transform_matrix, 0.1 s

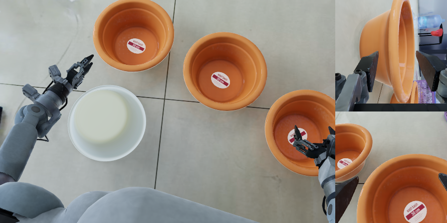R 430 -323 246, 80 24 -55, 27 -96 -2, 101. L 463 428 132, 92 -24 -30, 26 -20 94, 49. Camera 114 31 1196, 23 7 -97, 30 -95 0
right matrix: 0.533 0.271 0.801 0.430 0.129 -0.962 0.239 -0.323 0.836 -0.024 -0.548 0.246; gripper: 0.101
left matrix: 0.287 0.259 0.922 0.463 0.950 -0.204 -0.238 0.428 0.126 0.944 -0.305 0.132; gripper: 0.049

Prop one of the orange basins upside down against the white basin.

left matrix: 0.286 0.262 0.922 0.474 0.950 -0.204 -0.237 0.425 0.126 0.943 -0.307 0.127; gripper: 0.050
